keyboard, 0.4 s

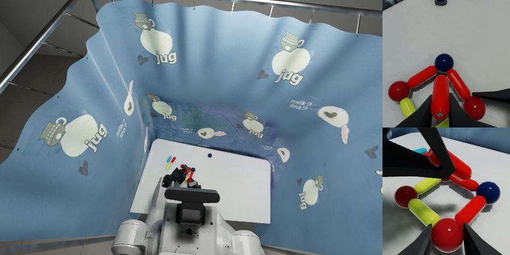R 22 1369 315, -39 34 86, 91 0 41, 34. L -7 1320 359, 57 69 44, 60 0 -80, 17. Camera 1400, 2 87 49, 100 -2 0

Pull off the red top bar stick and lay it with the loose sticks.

R> x7 L> a25 f6 w37 i1 q7 l2 x14
